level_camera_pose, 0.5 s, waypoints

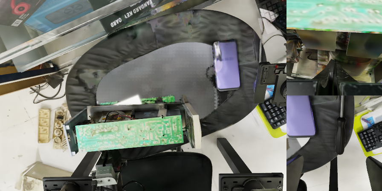R 297 646 -84, -1 94 33, 100 -1 7, 86. L -146 712 -263, -16 17 97, 99 -2 17, 0. Camera 784, -6 98 -18, 100 6 0
R574661229499594533600499507086 L463678184484517597599498517000

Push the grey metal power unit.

R574661229499594533600499507087 L464678185484517597599496517000
